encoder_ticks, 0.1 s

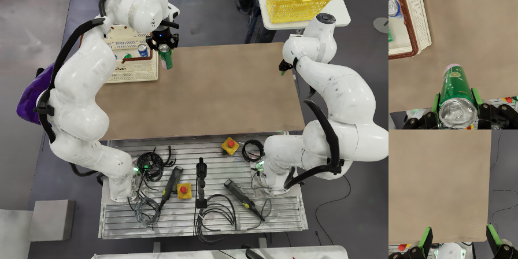R joints -5 -28 -6 -142 -2 115 -6, 394 -484 197, 0 0 -100, 0 -100 0, 87. L joints -19 -3 -13 -99 0 96 -31, 463 127 321, 0 0 -100, 2 -100 0, 54. Camera -258 13 1177, 36 0 -93, -5 -100 -2
1993,1730,1984,430,2020,3359,1980,87,1837,2009,1904,921,2050,3137,1694,54

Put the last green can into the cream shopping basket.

1993,1730,1984,430,2020,3359,1980,88,1869,2034,1941,992,2058,3089,1765,14
